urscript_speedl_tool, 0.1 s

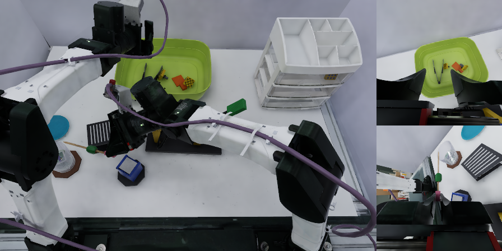R -182 532 225, -89 44 -13, 24 68 69, 13. L -141 495 573, 23 44 87, 97 0 -26, 72. Camera 704, 2 87 49, 100 -3 0

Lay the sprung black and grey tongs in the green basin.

speedl(in_tool([0.037, -0.028, 0.120, -0.09, 0.10, 0.11]), a=5) # right
rq_move(255) # right
speedl(in_tool([0.108, 0.000, -0.098, 0.00, 0.14, 0.00]), a=5) # left
rq_move(53) # left
